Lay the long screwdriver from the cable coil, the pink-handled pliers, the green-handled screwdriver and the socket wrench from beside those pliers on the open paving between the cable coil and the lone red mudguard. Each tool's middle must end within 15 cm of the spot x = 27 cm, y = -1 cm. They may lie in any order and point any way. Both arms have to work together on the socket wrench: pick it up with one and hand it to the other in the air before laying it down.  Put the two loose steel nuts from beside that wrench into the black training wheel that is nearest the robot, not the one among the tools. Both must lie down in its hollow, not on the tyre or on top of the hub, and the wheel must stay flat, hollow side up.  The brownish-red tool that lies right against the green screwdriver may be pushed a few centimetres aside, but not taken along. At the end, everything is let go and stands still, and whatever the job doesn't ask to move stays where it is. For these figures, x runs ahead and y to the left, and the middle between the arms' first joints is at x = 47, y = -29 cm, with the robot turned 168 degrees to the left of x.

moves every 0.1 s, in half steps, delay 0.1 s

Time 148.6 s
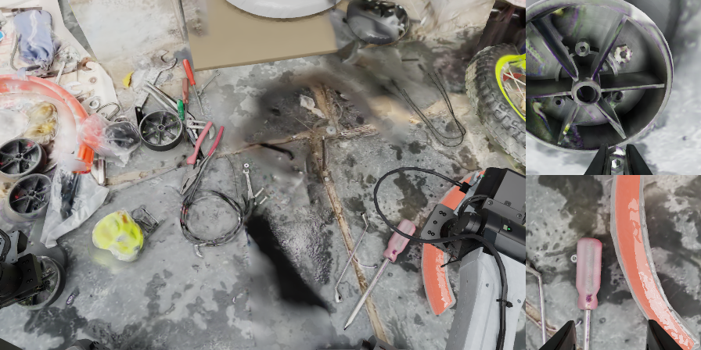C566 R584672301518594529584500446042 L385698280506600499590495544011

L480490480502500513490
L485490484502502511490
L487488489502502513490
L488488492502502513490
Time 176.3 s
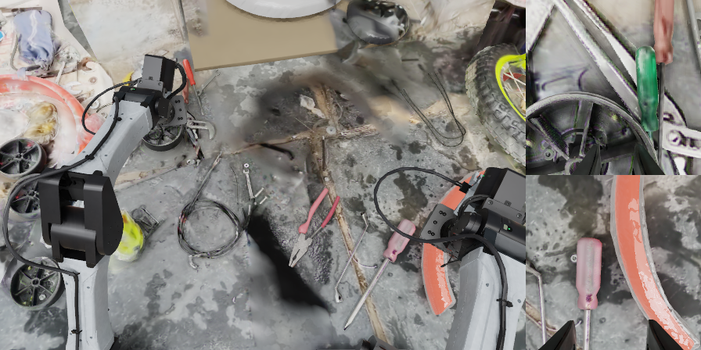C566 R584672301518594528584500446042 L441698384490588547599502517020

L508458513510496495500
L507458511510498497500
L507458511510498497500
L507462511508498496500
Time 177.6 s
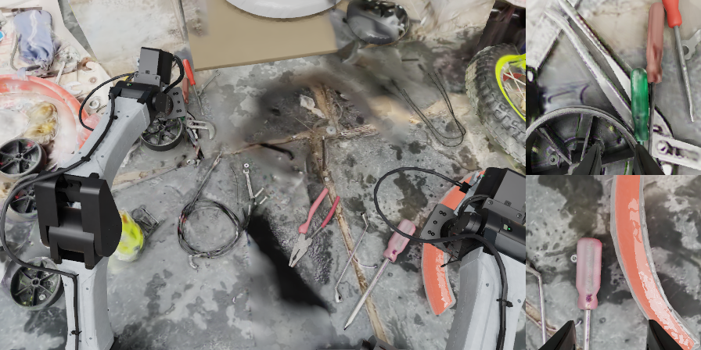C566 R584672301518594528584500446042 L441692386491585551598499519020

L501508496
L501508496
L501506496
L499506496
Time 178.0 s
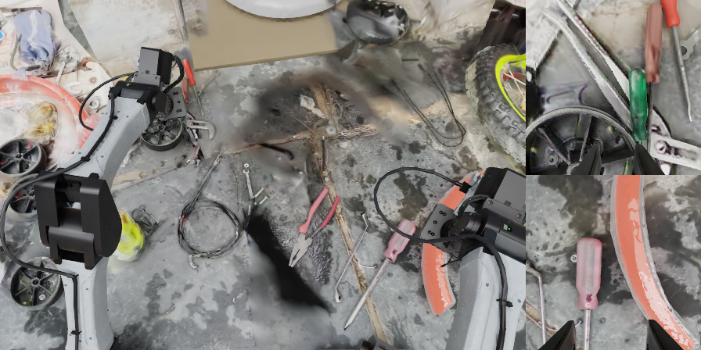C566 R584672301518594528584500446042 L441693386491585551598499518020

L499506497
hold
hold
hold
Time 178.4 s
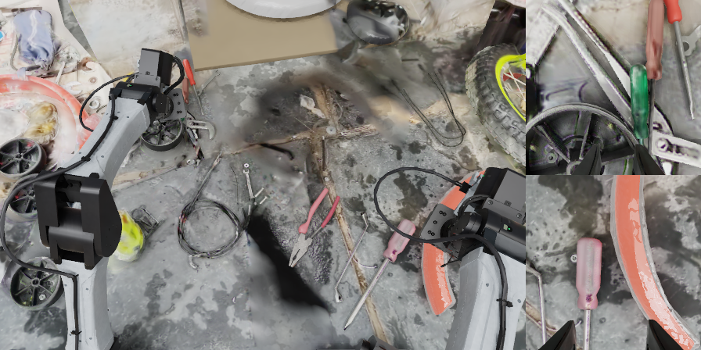C566 R584672301518594528584500446042 L441693386491586551598499518020

L503512522
L507522545504500501500
L511534565
L510564567501500503500
L507582564499500504500
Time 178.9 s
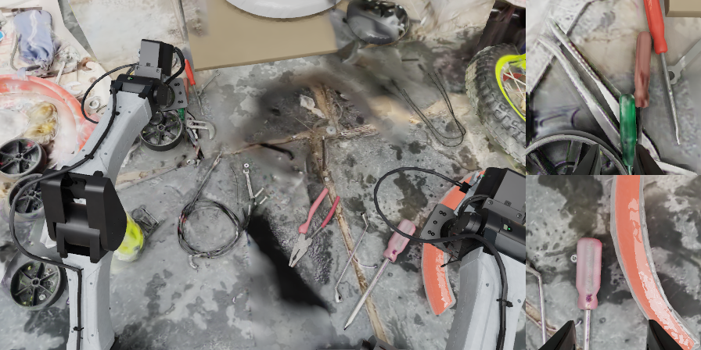C566 R584672301518594528584500446042 L443691393492583556598497518020

L506580561
L502560541
L500542523
L497530509
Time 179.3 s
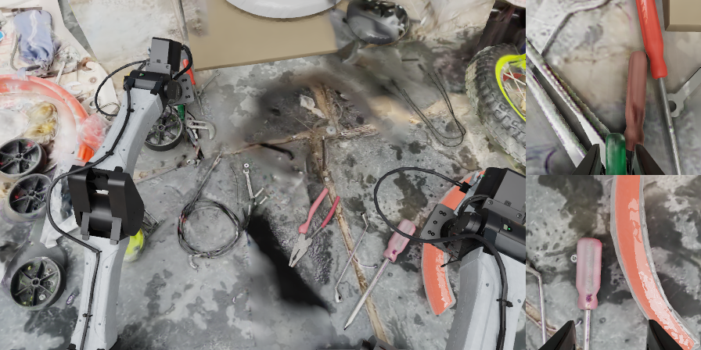C566 R584672301518594528584500446042 L444698401492583556598497518020

L495526507
L495534502
L496540501
L496550499494500504500
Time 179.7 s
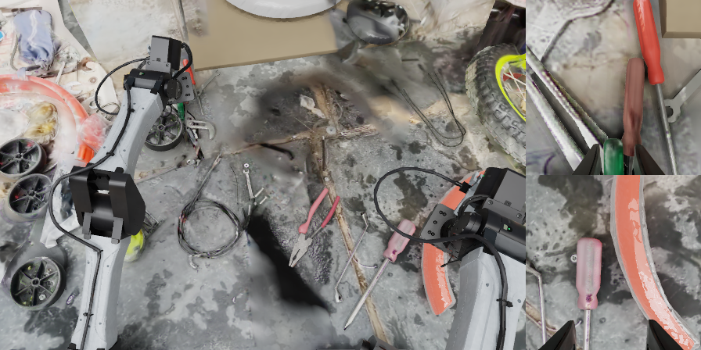C566 R584672301518594528584500446042 L444698402492582556598497518020

L495552496492500504500
L496550494492500504500
L495556490490500503500
L495552490490500503500
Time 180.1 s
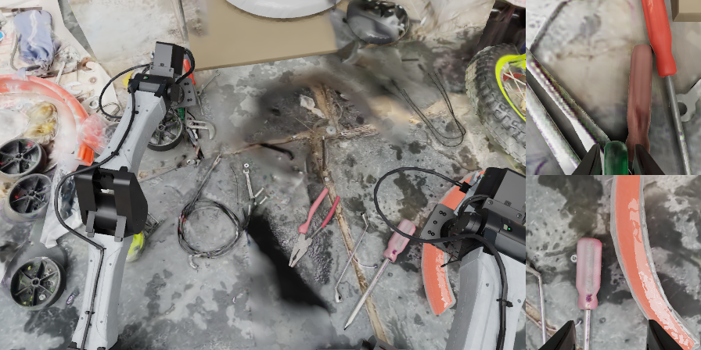C566 R584672301518594528584500446042 L444704402492583554598498518020

L495548490490500503500
L497538490493500502500
L496534492493500502500
L497534490493500502500
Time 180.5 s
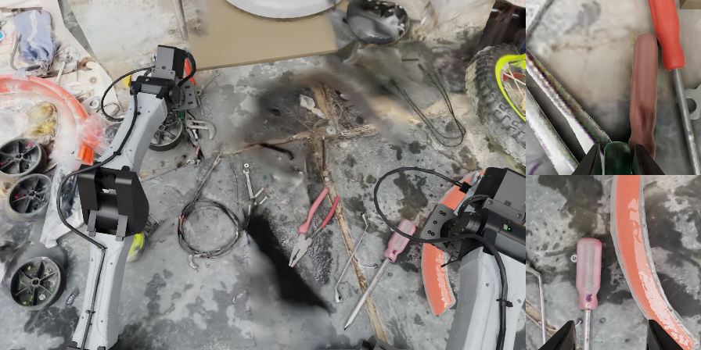C566 R584672301518594528584500446042 L444707402491584553598499518020

L499534491493500502500
L499534491493500502500
L496534492493498502500
L496534492493498502500
L499534491493500502500
L501532492494500500500
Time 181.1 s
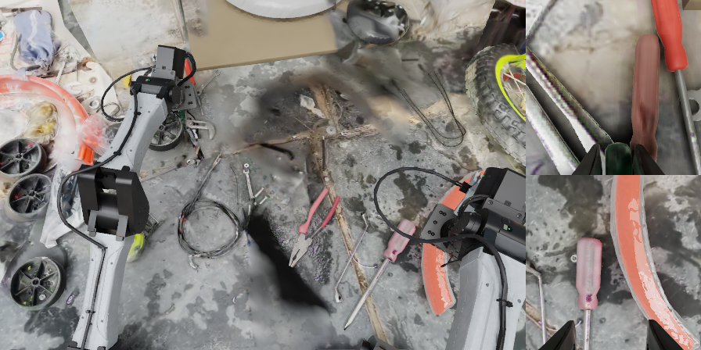C566 R584672301518594528584500446042 L443707402490584553598500518020

L503530491494500498500
L503532491494500498480
L501532490494500498480
L501530485490502499490
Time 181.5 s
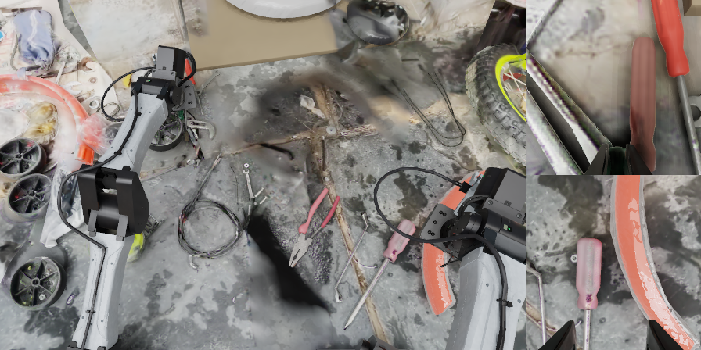C566 R584672301518594528584500446042 L443707403490583554598500519011

L501536479487502500500
L502532482487502500500
L502534482487500500500
L502512484492500499500
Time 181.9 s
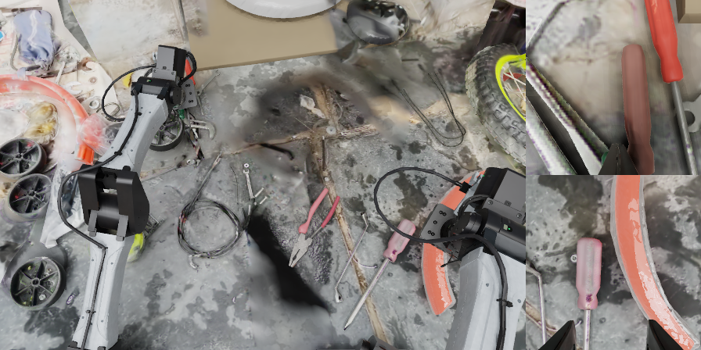C566 R584672301518594528584500446042 L444706404490582556598499518000

L503492486496500499500
L502466488501502498500
L501442490505502498500
L503418492508500496500
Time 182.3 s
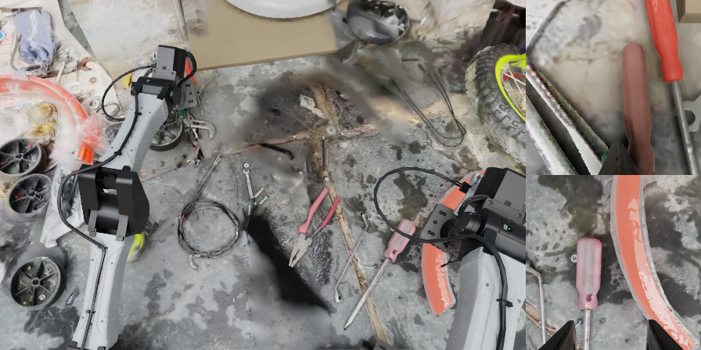C566 R584672301518594528584500446042 L444706404490582556598500518000

L503396497512502496500
L511372500519502494500
L518350498524504494500
L516354502524504494500
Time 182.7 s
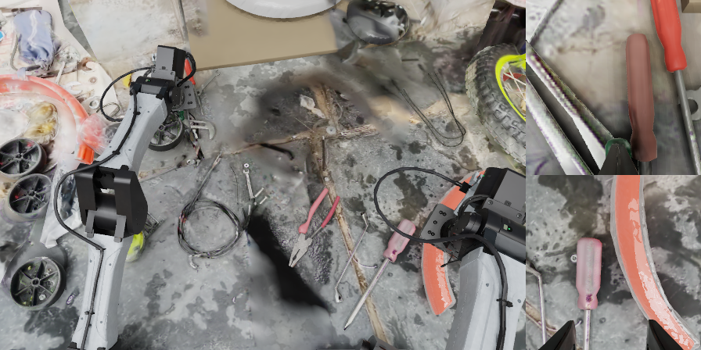C566 R584672301518594528584500446042 L443706401490584553598500518000

L514356509526502492500
L534364495525506494500
L550370480525510494500
L549370481524510494500
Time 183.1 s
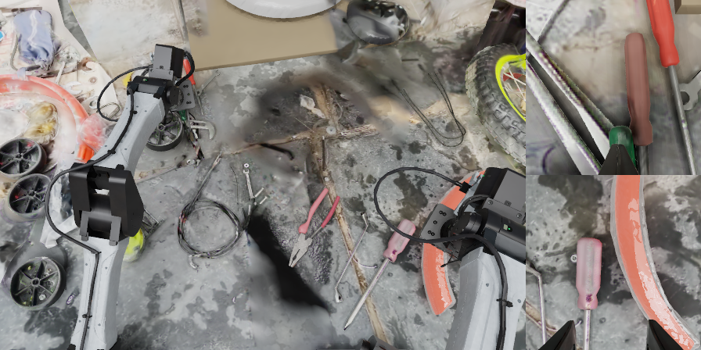C566 R584672301518594528584500446042 L444703400490583554598500518000

L551368482524510494500
L543374486524510494500
L538382484521508495500
L536382489521508495500
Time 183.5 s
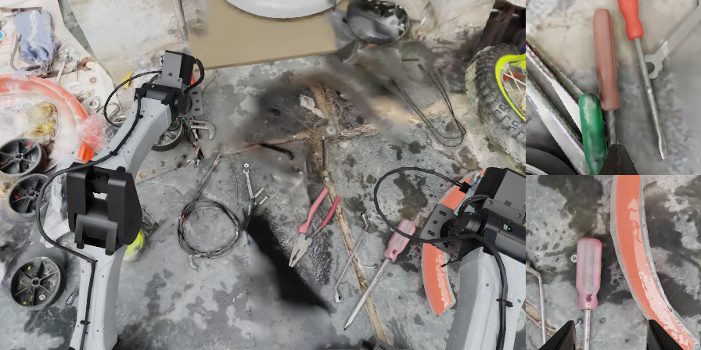C566 R584672301518594528584500446042 L451701394493583555599499513000

L532382492524508494500
L529380496524506494500
L527380497524506494500
L528380499524506494500
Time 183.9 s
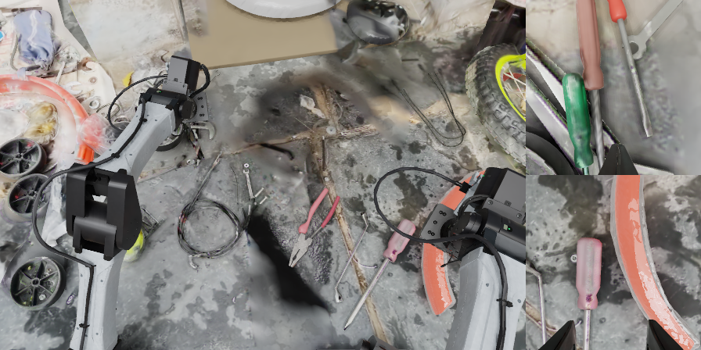C566 R584672301518594528584500446042 L454701391495584554599499510000

L528382499524506494500
L528382499524506494500
L523384500524504494500
L520382505524504494500
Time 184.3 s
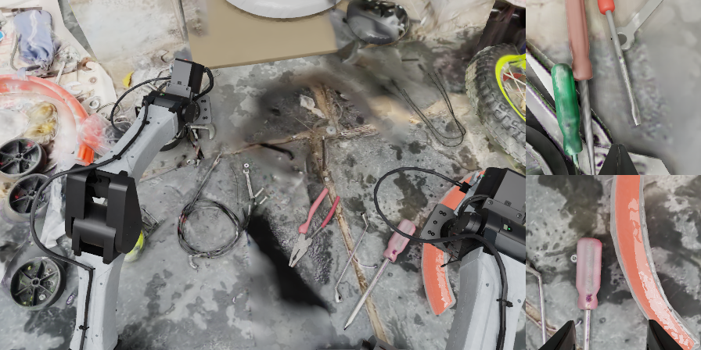C566 R584672301518594528584500446042 L456701389496584555600499509000

L516384508524504494500
L513384511524502494500
L513384511524502494500
L513384511524502494500
L513384511524502494500
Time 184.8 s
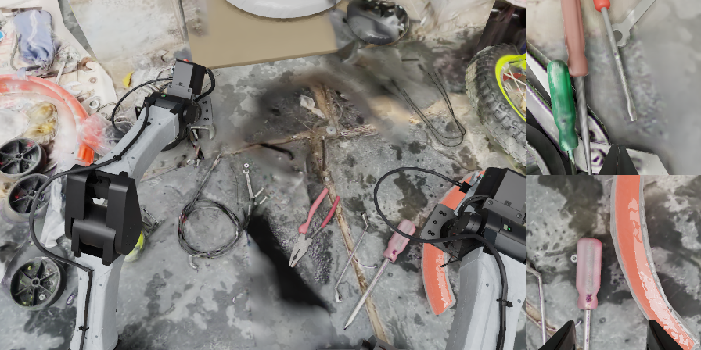C566 R584672301518594528584500446042 L457701389496583555600499508000

L511390510521502495500
L508412507517502495500
L502440505511500498500
L501468503507500498500
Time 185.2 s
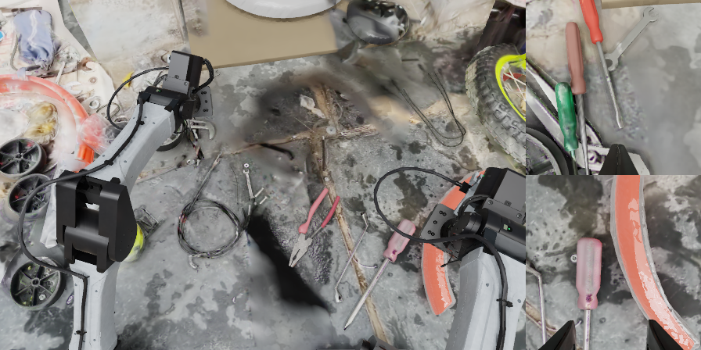C566 R584672301518594528584500446042 L458689390498579561600497507000

L501486503
L499494502
L500496500
hold
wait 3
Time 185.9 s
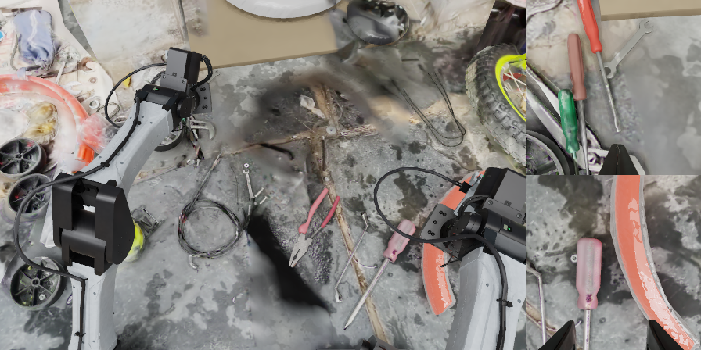C566 R584672301518594528584500446042 L458687390499578563600496507000

hold
hold
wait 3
L477512494493492502520
L456522486487484502520
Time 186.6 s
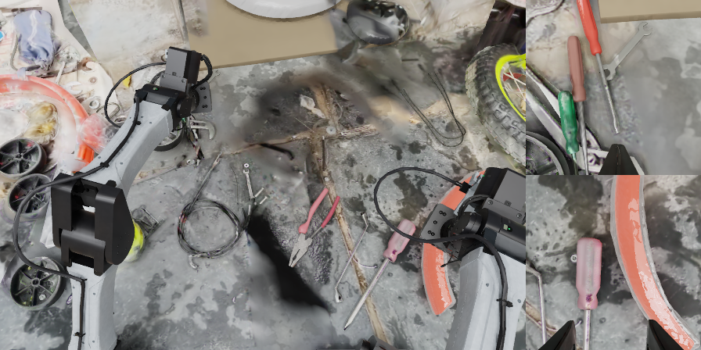C566 R584672301518594528584500446042 L458686390499578563600496507003

L440528483485478501513
L436524490487474500500
L431524492487472500500
L441520494489476500500
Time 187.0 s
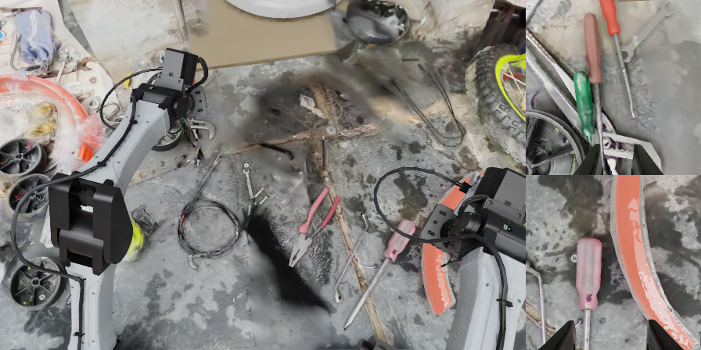C566 R584672301518594528584500446042 L454689387494582557599498513019

L453518500494480500500
L461516503496482501500
L461516501494484500500
L461518501494484500500
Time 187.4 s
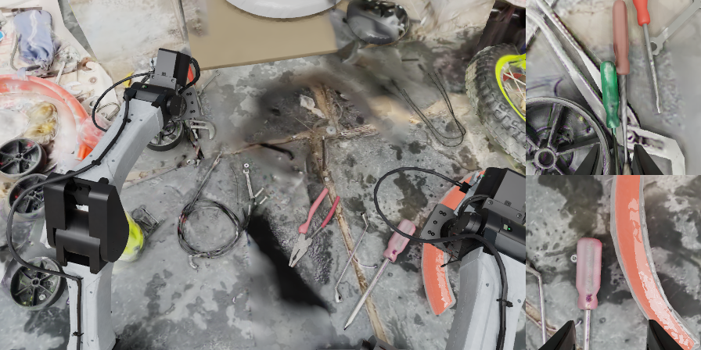C566 R584672301518594528584500446042 L449691385491584553598499519019

L460518505496484501500
L462518506496484501500
L463520504494484500500
L468518506496486501500
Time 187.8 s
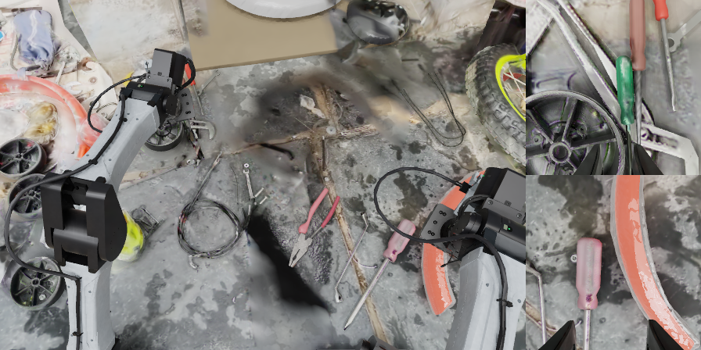C566 R584672301518594528584500446042 L446691384489585551597499523019

L475516510498488499500
L480516510498490499500
L480516510497492501500
L480516510497492501500
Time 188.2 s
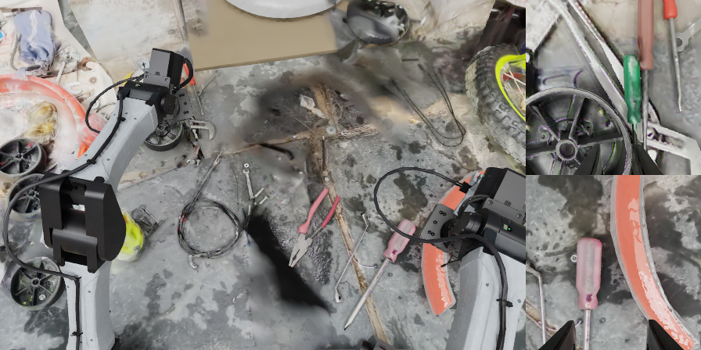C566 R584672301518594528584500446042 L445691383488586550597499525019

L480516510497492501500
L483522507497494501500
L489528502496496501500
L496522499
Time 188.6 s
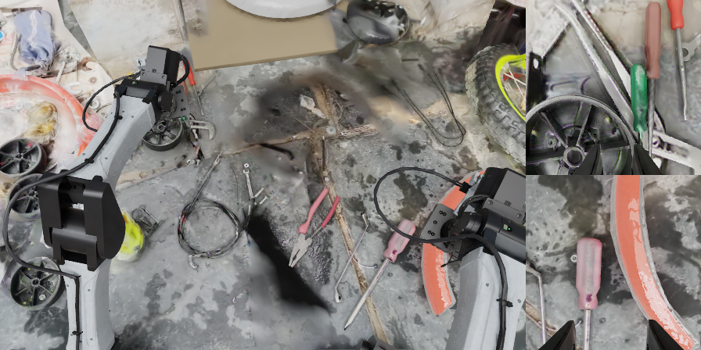C566 R584672301518594528584500446042 L442691385486586550596499528019

L500512500
hold
hold
hold
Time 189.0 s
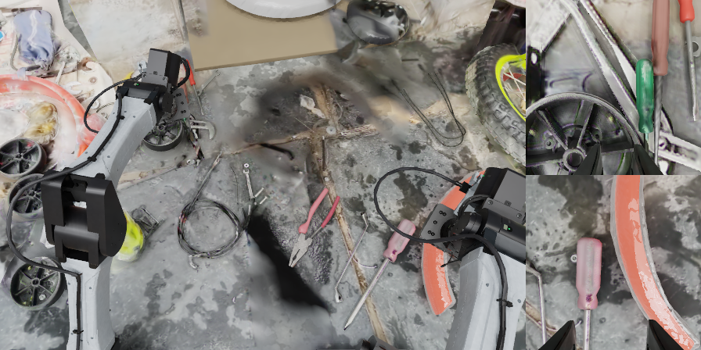C566 R584672301518594528584500446042 L442694385486586548596500528019

L505508521
L510518542504502499500
L513530553
L513536553504504501500
L513532553504504501500
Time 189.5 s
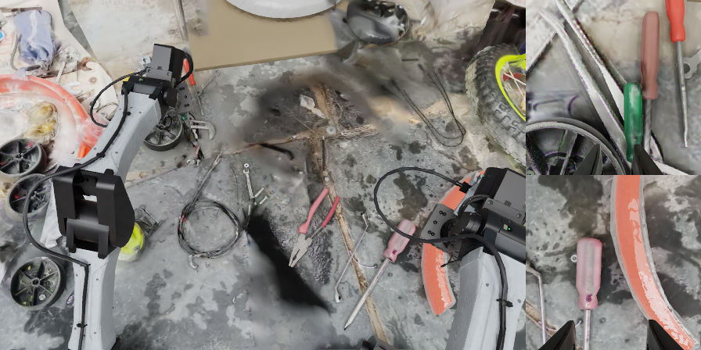C566 R584672301518594528584500446042 L443696392486585551596499528019

L513526552504506501500
L511516536
L507508517
L504500506
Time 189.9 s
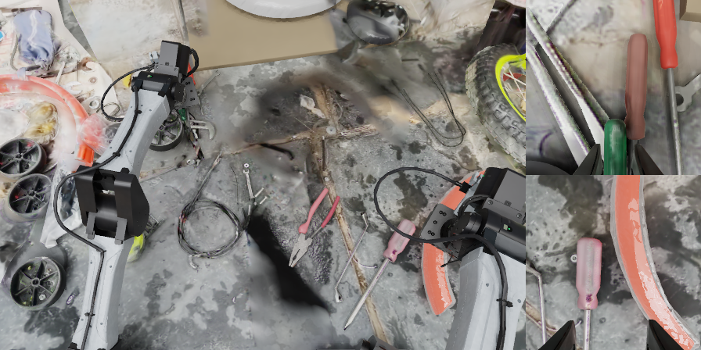C566 R584672301518594528584500446042 L445701399486584553596498528019

L504496501
hold
L503504499
L503504499
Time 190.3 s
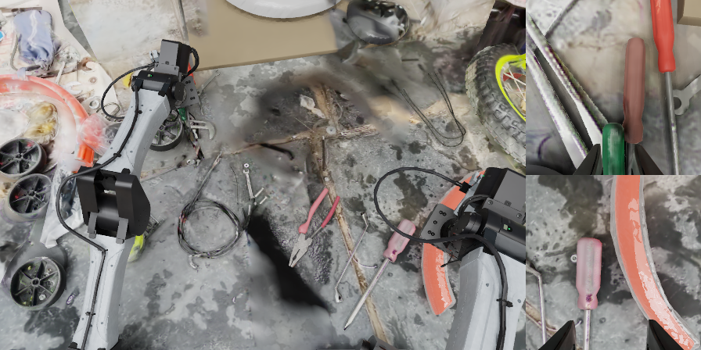C566 R584672301518594528584500446042 L445701400487584553596498528019

L503518497497504501500
L502530494496502501500
L503532492494502500500
L501536490491500501500
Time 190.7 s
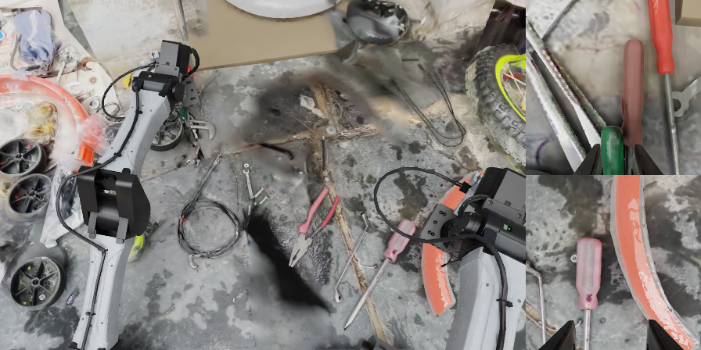C566 R584672301518594528584500446042 L445701400487583554596498527019

L501540490491500501500
L501540490491500501500
L501530492494500500500
L502520494
